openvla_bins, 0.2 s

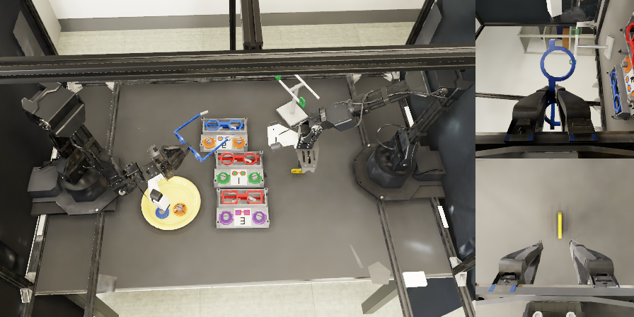R 196 12 1282, -5 52 85, 0 -85 52, 39. L -141 -31 1177, 85 -50 13, 12 43 90, 7. Camera 1175, 0 -52 -86

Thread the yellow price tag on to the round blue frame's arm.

128 131 132 128 129 127 160 128 128 128 128 128 128 0
